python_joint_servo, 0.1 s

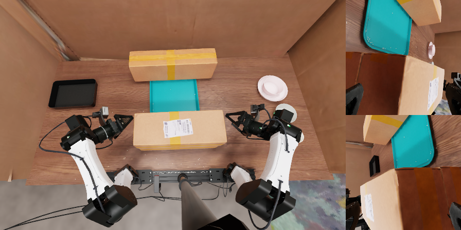R joints -33 68 56 -74 -60 -8, 240 -231 224, 51 69 -52, -12 -54 -83, 94. L joints 36 67 57 -74 60 7, 236 240 235, 55 -67 -50, 12 -52 84, 94. Camera 30 35 900, 33 0 -94, -2 -100 -1
right.servo_j([-0.582, 1.188, 0.974, -1.292, -1.045, -0.134])
right.gripper.move(0.094)
left.servo_j([0.621, 1.167, 0.989, -1.288, 1.044, 0.121])
left.gripper.move(0.094)

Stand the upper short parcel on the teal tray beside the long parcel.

right.servo_j([-0.614, 1.122, 0.949, -1.373, -0.971, -0.186])
left.servo_j([0.651, 1.092, 0.937, -1.354, 0.948, 0.159])
